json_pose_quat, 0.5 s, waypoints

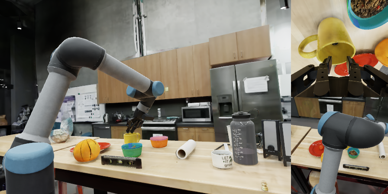R 621 49 123, -5 59 -80, -97 17 18, 32. Camera -287 -539 274, 89 45 5, 46 -89 -8
{"arm": {"position": [0.621, 0.049, 0.123], "rotation": [0.175, -0.591, 0.744, 0.260], "gripper": 0.032}}

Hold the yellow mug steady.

{"arm": {"position": [0.622, 0.049, 0.133], "rotation": [0.176, -0.590, 0.744, 0.259]}}
